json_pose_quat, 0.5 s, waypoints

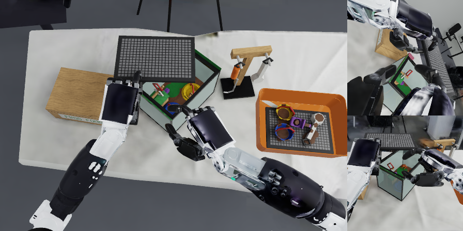R 350 17 224, 45 79 -41, 73 -6 69, 32, tips 20 -1 148, 13 53 147, 0 30 93, -13 21 91, -33 33 92. L 453 100 219, 89 -39 -22, 22 -5 98, 6, tips 17 20 145, 28 54 135, 28 31 78, 40 30 74, 52 31 72. Camera 143 -19 770, 37 5 -93, 12 -99 0
{"right": {"position": [0.350, 0.017, 0.224], "rotation": [0.054, -0.487, -0.684, -0.540], "gripper": 0.032, "thumb": [0.020, -0.001, 0.148], "index": [0.013, 0.053, 0.147], "middle": [0.000, 0.030, 0.093], "ring": [-0.013, 0.021, 0.091], "little": [-0.033, 0.033, 0.092]}, "left": {"position": [0.453, 0.100, 0.219], "rotation": [0.529, 0.645, 0.439, 0.333], "gripper": 0.006, "thumb": [0.017, 0.020, 0.145], "index": [0.028, 0.054, 0.135], "middle": [0.028, 0.031, 0.078], "ring": [0.040, 0.030, 0.074], "little": [0.052, 0.031, 0.072]}}

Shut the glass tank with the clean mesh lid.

{"right": {"position": [0.403, 0.053, 0.223], "rotation": [-0.216, -0.409, -0.665, -0.586], "gripper": 0.037, "thumb": [0.020, 0.000, 0.148], "index": [0.013, 0.052, 0.147]}, "left": {"gripper": 0.000, "thumb": [0.018, 0.020, 0.145]}}
